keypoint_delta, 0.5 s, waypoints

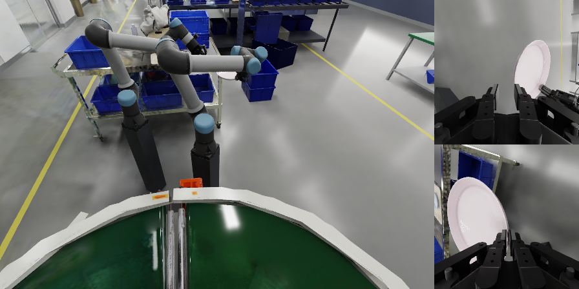R 139 645 1330, -36 75 55, 40 66 -64, 5. L -80 573 1437, 64 76 -8, 76 -64 -9, 24. Camera 976, 0 69 72, 100 -1 0

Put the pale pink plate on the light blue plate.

R491495511502504496498497503 L508494490503497496496503497
